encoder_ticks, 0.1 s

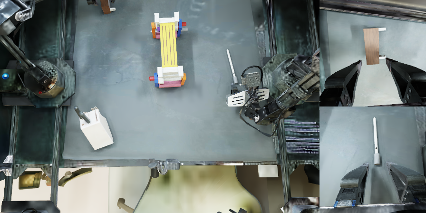R joints 46 7 54 -41 69 156, -16 -273 26, 74 13 -66, 18 -98 0, 36. L joints 51 8 20 9 54 -54, 316 251 72, 18 2 -98, 15 -99 1, 51. Camera -291 28 1039, 18 1 -98, -1 -100 -1
2568,2130,2657,1582,2831,3823,36,2628,2134,2280,2156,2658,1438,51

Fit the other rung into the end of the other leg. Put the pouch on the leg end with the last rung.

2551,2141,2667,1564,2808,3831,36,2631,2153,2287,2160,2639,1437,52
